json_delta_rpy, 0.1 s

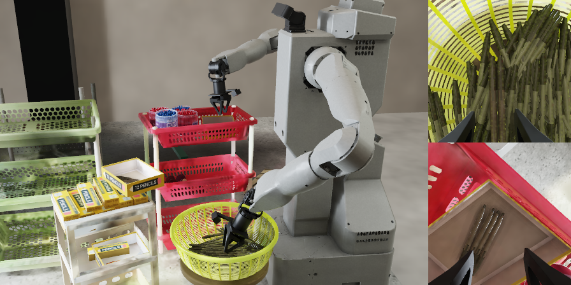R 328 -345 678, -12 11 -99, 64 77 1, 48. L 396 342 378, 48 -1 -88, -4 -100 -1, 37. Camera 588 1736 1286, -10 -93 -34, -99 11 0

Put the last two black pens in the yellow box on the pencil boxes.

{"right": {"grip": 0.54}, "left": {"position": {"x": -2.5, "y": 0.4, "z": -6.8}, "rotation": {"roll": 0.0, "pitch": 0.3, "yaw": -0.1}, "grip": 0.43}}
